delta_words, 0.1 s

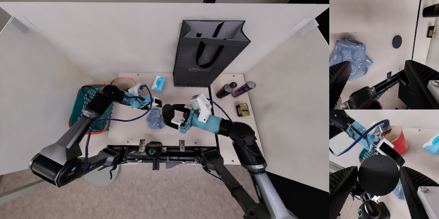R 24 390 105, -84 40 37, 54 55 63, 74. L -67 512 166, 61 79 4, 79 -61 -2, 93. Camera 690, 0 96 28, 100 0 0

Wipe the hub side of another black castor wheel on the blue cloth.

R left 8 down 26 near 1 tipaway 1 ccw 3 tipright 6 close 19 L left 14 down 38 away 5 tipaway 2 cw 2 tipleft 8 open 1
